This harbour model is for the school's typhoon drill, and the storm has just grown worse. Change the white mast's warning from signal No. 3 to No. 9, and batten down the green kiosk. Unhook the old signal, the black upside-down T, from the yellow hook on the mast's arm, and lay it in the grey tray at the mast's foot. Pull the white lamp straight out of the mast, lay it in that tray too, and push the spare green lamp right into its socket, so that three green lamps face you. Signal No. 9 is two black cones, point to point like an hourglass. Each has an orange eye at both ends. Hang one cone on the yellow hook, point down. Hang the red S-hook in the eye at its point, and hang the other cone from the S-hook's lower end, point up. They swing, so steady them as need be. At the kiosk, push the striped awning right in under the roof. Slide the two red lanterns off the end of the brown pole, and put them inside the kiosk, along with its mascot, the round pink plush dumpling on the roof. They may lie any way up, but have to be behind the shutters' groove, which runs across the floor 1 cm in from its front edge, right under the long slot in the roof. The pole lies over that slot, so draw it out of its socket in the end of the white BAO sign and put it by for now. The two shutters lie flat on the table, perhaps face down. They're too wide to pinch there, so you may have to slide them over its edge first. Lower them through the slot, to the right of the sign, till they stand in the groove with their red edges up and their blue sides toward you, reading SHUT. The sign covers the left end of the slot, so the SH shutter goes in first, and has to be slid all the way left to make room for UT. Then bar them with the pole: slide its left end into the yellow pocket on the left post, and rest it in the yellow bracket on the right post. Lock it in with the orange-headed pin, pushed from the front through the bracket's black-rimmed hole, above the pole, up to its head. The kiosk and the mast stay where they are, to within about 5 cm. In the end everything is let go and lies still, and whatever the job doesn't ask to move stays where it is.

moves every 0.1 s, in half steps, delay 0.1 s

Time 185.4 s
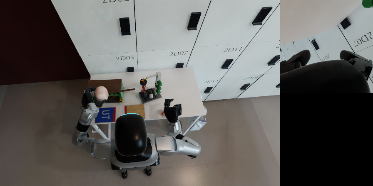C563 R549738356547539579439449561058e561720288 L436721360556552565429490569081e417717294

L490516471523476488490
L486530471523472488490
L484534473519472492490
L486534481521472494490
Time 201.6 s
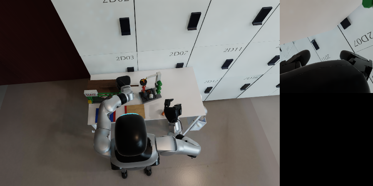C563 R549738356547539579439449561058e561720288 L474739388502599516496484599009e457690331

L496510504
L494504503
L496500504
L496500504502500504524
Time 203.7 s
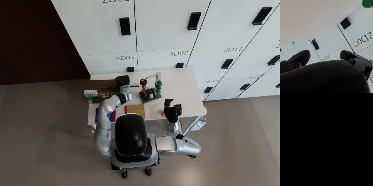C563 R549738356547539579439449561058e561720288 L472735388499598518497482598023e456687331

L501442488496504504526
L501450484493516515521
L502464480490524525514
L500480478490530529510
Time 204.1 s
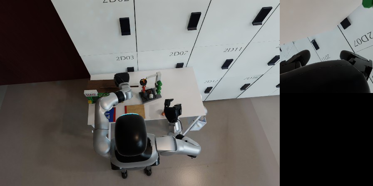C563 R549738356547539579439449561058e561720288 L472726386492598516506485599041e454679330

L502484476492532527508
L505494468492536527507
L507500462492538525506
L510512457494540524505
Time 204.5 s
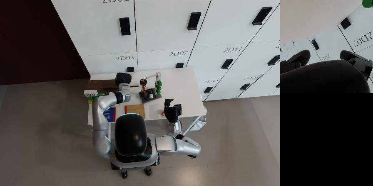C563 R549738356547539579439449561058e561720288 L472724382481597514525491596044e453673329

L510520453496542522505
L512536453498544522505
L512550457502544522505
L509564465505538518505
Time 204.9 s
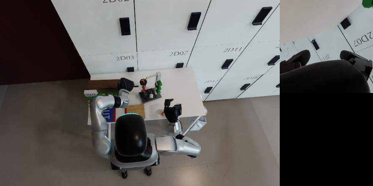C563 R549738356547539579439449561058e561720288 L474730373471594520553498585045e451672328

L505576468505534516500
L504568476507528515500
L499566482511524515500
L497570484513522515500
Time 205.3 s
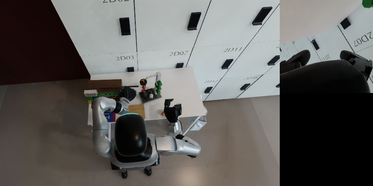C563 R549738356547539579439449561058e561720288 L474743367467590528567501574045e452680330

L493570485513520515500
L497544494511514511500
L492534497511510511500
L492534497509506511500e496544496
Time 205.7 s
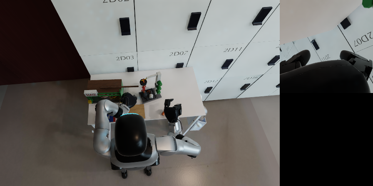C563 R549738356547539579439449561058e561720288 L474753365465586537574502567045e453691331

L492536495507506509500e496546496
L494528500507506507500
L494522500507504507500
L496520498505504506500
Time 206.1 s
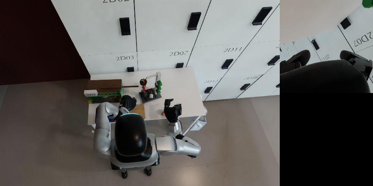C563 R549738356547539579439449561058e561720288 L472759364462583542576503565045e453697330

L498518498503502506500
L498516498504502504500
L496518496504502504500
L496518496504502504500
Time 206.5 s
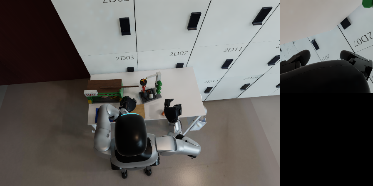C563 R549738356547539579439449561058e561720288 L471762364460581544577503564045e454700329

L500512496
L500506498
L500504496
L502504496
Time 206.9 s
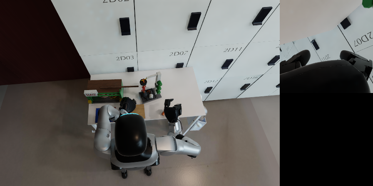C563 R549738356547539579439449561058e561720288 L471763364460579546577503563045e454702329

L502504496
L502504496
L500504496
L498504496
L498502498
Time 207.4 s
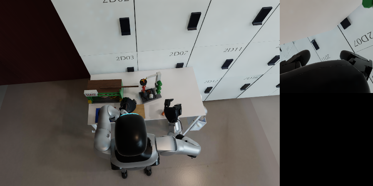C563 R549738356547539579439449561058e561720288 L471764364460579546578503563045e454702329

hold
hold
L500510500
L500518500
L500522502
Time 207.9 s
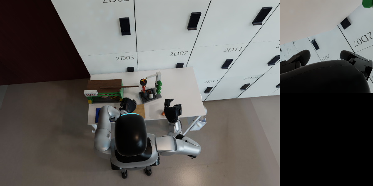C563 R549738356547539579439449561058e561720288 L471765363459580545577504563045e454703328

L502520504
L502516504
L502512504
L502506504
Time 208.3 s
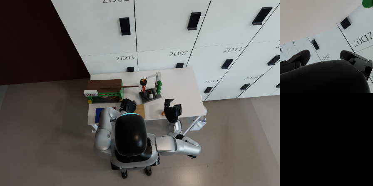C563 R549738356547539579439449561058e561720288 L471768364459579545577503564045e455706328

L502504500
L506504495
L511504491
L521504484e500512494
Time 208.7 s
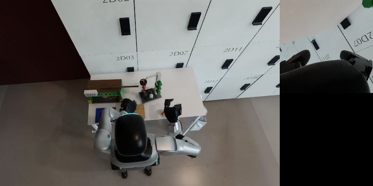C563 R549738356547539579439449561058e561720288 L472768364459579546577503563045e455707327

L528504478e504514494
L538502475
L540502473
L540504471
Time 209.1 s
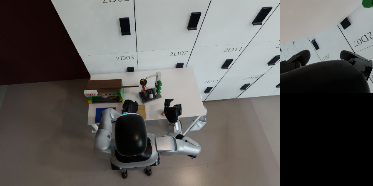C563 R549738356547539579439449561058e561720288 L476768361458578547577503564045e457708326

L536504473
L524506480
L520506480
L520506480
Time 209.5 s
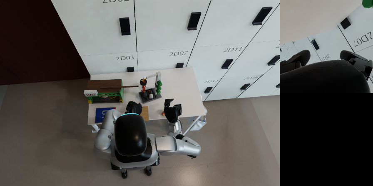C563 R549738356547539579439449561058e561720288 L481768359459577548577502563045e461710325

L520506480
L518508481
L518508481
L518508481
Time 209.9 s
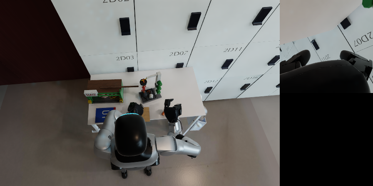C563 R549738356547539579439449561058e561720288 L483767357459577548578502563045e462710325

L520508482494500498500
L513508483494500498500
L509510487494500498500
L507510489494500498500
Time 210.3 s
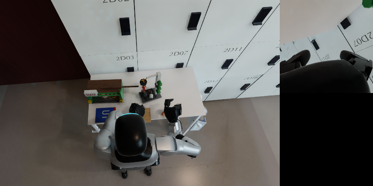C563 R549738356547539579439449561058e561720288 L485767356459577548578502563046e464711324

L505510488494500498500
L505510488492500497500
L505510488492500497500
L505508490494500500500
L505506492
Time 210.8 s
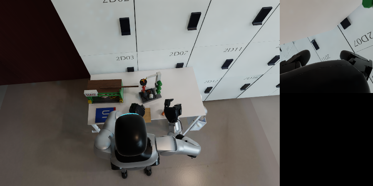C563 R549738356547539579439449561058e561720288 L485767356459577548577502563046e464711324

L502506494
L502506494
L504506494
L504504494
L502504494
L502504494
L504504494
L502504494
L502504494
L502504494
L502504494
L507504493
L511506489
L515506487
L517506485
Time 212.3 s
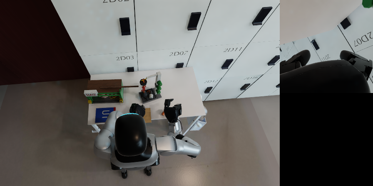C563 R549738356547539579439449561059e561720288 L486767355458577548577502564046e465711324

L513506487
L509506489
L505506492
L505506492
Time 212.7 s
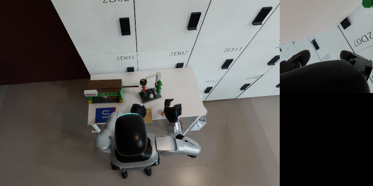C563 R549738356547539579439449561059e561720288 L487767354458577548577502564046e466711324

L505506492
L505506492
L505506492
L505506492
L505506492
L505506492
L505506492
L505506492
L505506492
R500500504497504512471 L500482496
R499502508494506524471 L496458498
R499502514491508537480 L500458498495500494500
R499502516488510543490 L499460512501498492500
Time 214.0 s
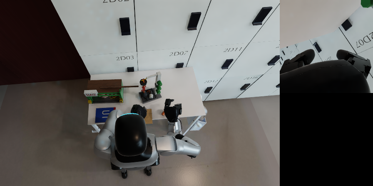C563 R549739357545547576447445565037e561720288 L488765352461582543578505562046e465708326

R499502516488510545500 L509464515495496484500
R499502516488510547500 L519464514490496477500
R497502518488510547500 L525458508487494469500
R497500518490512547500 L530454506485494463500
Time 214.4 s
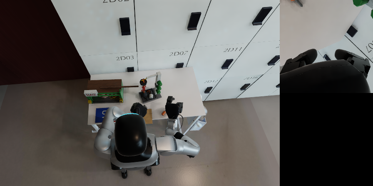C563 R549740360534563569468439572035e560721288 L491761351471590533577502563046e460703328

R495500516490512545500 L522448506489492461500
R497500514490512545500 L517446507493492461500
R497500514490510545500 L505448508499490464500
R495500516490510545500 L497452508501490464500
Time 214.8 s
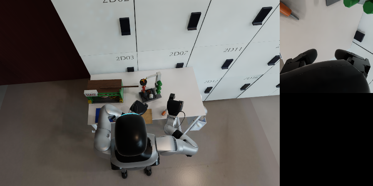C563 R548741362521576562491438578034e558722290 L494755350491597522573492567046e452700329

R495500516490510545500 L473454508505486462500e434492493
R495502514490512545500 L459454509507484460500e421494485
R495502512490510543500 L439462507511484463500
R495500510493510540500 L431466506515484465500
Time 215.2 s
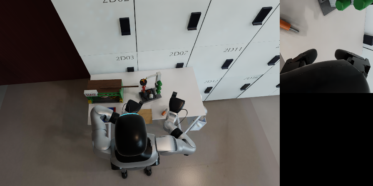C563 R547742363503583556513445582034e556724291 L486750349511597520562478575046e439700326

R497498508494508530500 L443468509518488473500
R495498508496506528500 L443470509522490476500
R495500508496506530500 L435472511524490476500
R493500507495506532500 L423478510526488478500
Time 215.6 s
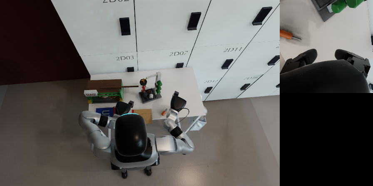C563 R547744364491585552527452584034e555725292 L474748349525593527550464579046e425700318

R493500507495506532500 L427480506526490478500
R493500507493506532500 L423480508528488480500
R493500507496506530500 L427480510528488482500
R493502507494506530500 L427480508529488484500
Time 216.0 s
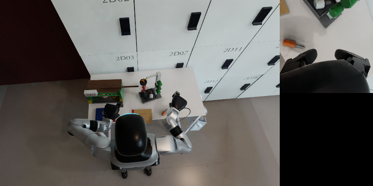C563 R546745365477584549538462584034e553727292 L461747349535585539537449578046e416699308

R492504505493508532500 L421478508533484485500
R494502505496506528500 L431480506529486488500
R492504499498504522500 L431478504529486490500e480502452
R490506497501502518500 L423474504531484492500e482502448
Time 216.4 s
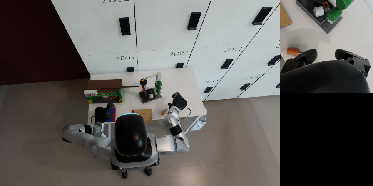C563 R545746365467582547547471584034e551728293 L450746348540576551525437574046e411698301

R488508495503502514500 L423470506533482495500
R482520478511502517500 L425466506530484496500
R473532464518502520500 L418474497524484498500
R473526468518500520500 L424480494520486500500
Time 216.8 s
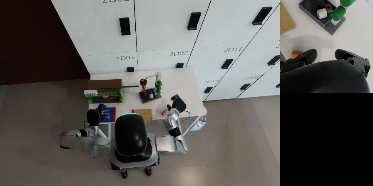C563 R542752360458576549553476581034e547731286 L437743346539565565511426566046e409699294

R473520466520500520500 L436482497516490501500
R474524456520500524500 L440478501514490505500
R472530450520500528500 L442478501511490507500
R480524448518498530500 L446480500507492507500
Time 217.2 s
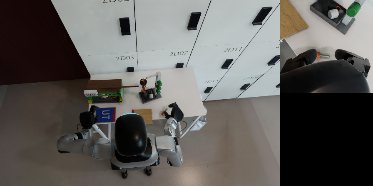C563 R538759351450566557558476578034e541732273 L428742344538560570505423564046e408699289

R485524441513498533500 L450480502507492507500
R488518445511498533500 L454482502505492506500
R500512446505498535500 L456486500503492506500e498496478
R515510441501498538500 L454486500502492506500e496494476
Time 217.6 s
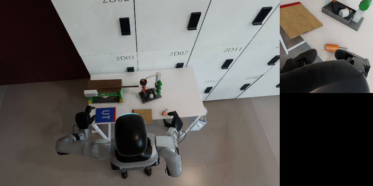C563 R538763341440553560561483577034e539729263 L423741343538559571501423563046e407698287

R514508449497498532500 L461480507503494508500
R526504450493498534500 L465474513505496508500
R537502445485496537500 L465482507501494508500
R532500458488498529500 L467484505501494508500
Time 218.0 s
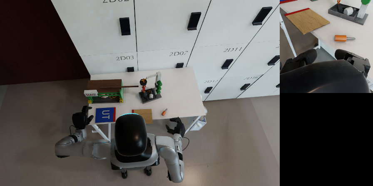C563 R543765330429544555562500579034e541725257 L419740344538559571500423564046e407698285

R527494464486500529500 L469484506501494508500
R530494458479498532500 L469484506501494508500
R528492454471498536500 L467484507501492508500e499494486
R519488459471500536500 L467482507499492508500e499494484
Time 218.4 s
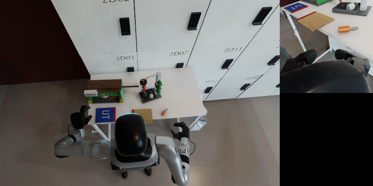C563 R548765323421537549558520579034e545720255 L417739343538560570498425566046e407697284

R507488466471500532500 L473480510503494510500
R498486472474500528500 L481480512505496510500
R490486477472500528500 L481488508505496510500
R484484477469500530500 L482490505503496510500
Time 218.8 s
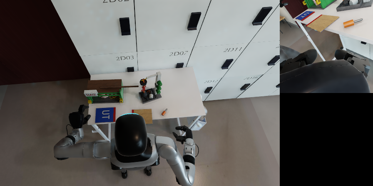C563 R549763319415532542553542574034e550716255 L416738344538560571497425566046e407697283

R478486480465500531500 L482492505503496510500
R471486482463500531500 L486492505503496510500
R467488489461500531500 L488492503501496508500
R464490495461500531500 L492494501
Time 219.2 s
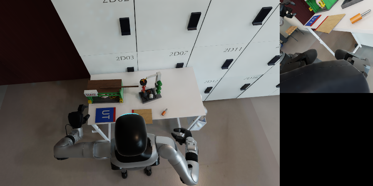C563 R544760317410525536543565563034e554715258 L414738344534561571499424565046e407697282

R466496503459500531500 L496496502e501506488
R466500503457500531500 Le501510488
R465506507455500530500 L500496504
R461512509453498530500 L502494506
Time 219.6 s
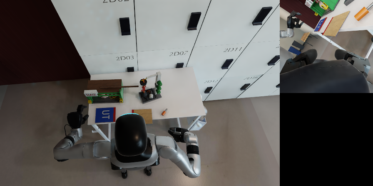C563 R539759320406517530530583547034e557718267 L413737345533561572499424564046e407697281

R459518517454498528500
R456524522452498528500 L500504496
R454530526454498528500 L500504498
R454532526456498524500e493510586
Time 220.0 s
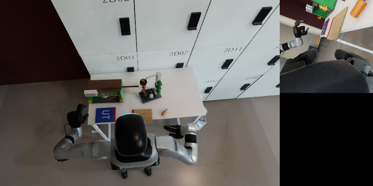C563 R531762327404508525515595526034e558723281 L413737345533561572499424565046e407697281

R463528515464498519500e497500564
R469522512473500516500
R473520512479500512500 Le501510490
R475516516483500511500 Le501510488
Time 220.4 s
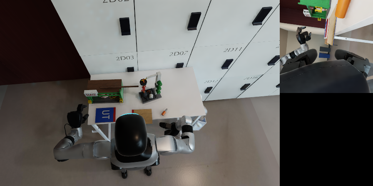C563 R526766331403504523506599510034e556724293 L413738344533562571499424566046e407697281

R479514510485498509500 L500494502
R483512507487498507500e499488532 L500492504
R485510507492498505500e502486528
R485506509491500507500
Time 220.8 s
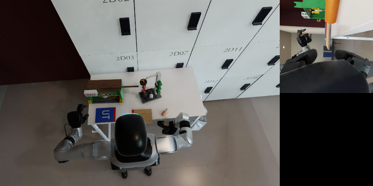C563 R523768334402503521503600504034e554723300 L413737345533561572499424565046e407698280

R483508509491500507500
R487506511491502507500
R490506505494500505500
R494504502
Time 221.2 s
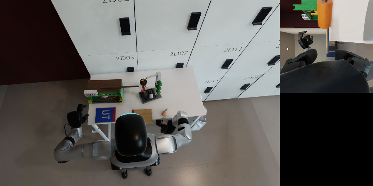C563 R521769335402501522500600499034e554723303 L413737345533561572499424565046e407698279

R496500502
R496498502
R496496504
R496496504
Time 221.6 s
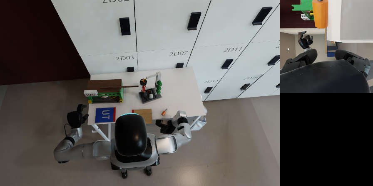C563 R521770335402501521500600498034e553722304 L413737345533561572499424565046e407698279

R496498502
hold
hold
hold
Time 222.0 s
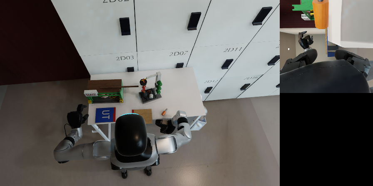C563 R521769335402500521500600498034e553723304 L413737345533561572499424565046e407698279

hold
hold
R484498503
R472498504500502498500
R473496506
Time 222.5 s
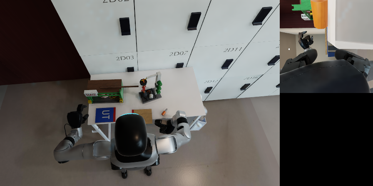C563 R518770335402500521500600498034e552724304 L413737345533561572499424565046e407698279

R480496504
R484498505
R482498503e502498502
R488500501e508494503
